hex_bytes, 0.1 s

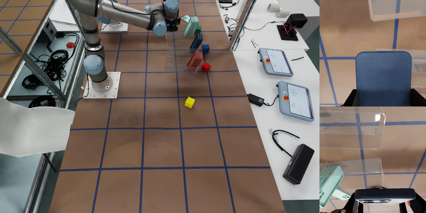R 62 775 1136, -1 82 58, -100 0 -1, 74. L 61 796 1194, 0 94 -34, 100 0 2, 73. Camera 1006, -1 87 50, 100 1 0

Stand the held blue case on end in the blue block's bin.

8547DE7CF7F38107EC6E98107F979080D80181900E
